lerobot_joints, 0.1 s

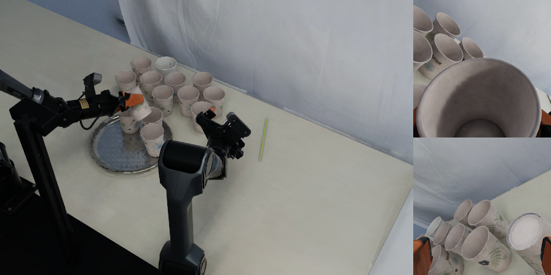R joints 6 96 -35 -14 -44 52, 417 -152 175, 89 39 -25, 13 -73 -67, 91. L joints -31 88 -28 -5 -40 -40, 347 106 186, 86 -44 -26, -16 -72 68, 66. Camera -496 -666 1215, 59 36 -72, 53 -85 0
{"right_j1.pos": 6.3, "right_j2.pos": 96.2, "right_j3.pos": -34.8, "right_j4.pos": -14.1, "right_j5.pos": -44.3, "right_j6.pos": 52.1, "right_grip.pos": 91, "left_j1.pos": -31.5, "left_j2.pos": 88.2, "left_j3.pos": -27.8, "left_j4.pos": -4.8, "left_j5.pos": -39.7, "left_j6.pos": -40.1, "left_grip.pos": 66}

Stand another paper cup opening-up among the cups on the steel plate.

{"right_j1.pos": 6.8, "right_j2.pos": 98.6, "right_j3.pos": -34.4, "right_j4.pos": -10.6, "right_j5.pos": -43.5, "right_j6.pos": 38.1, "right_grip.pos": 92, "left_j1.pos": -32.5, "left_j2.pos": 86.8, "left_j3.pos": -24.8, "left_j4.pos": -8.4, "left_j5.pos": -37.4, "left_j6.pos": -26.0, "left_grip.pos": 61}
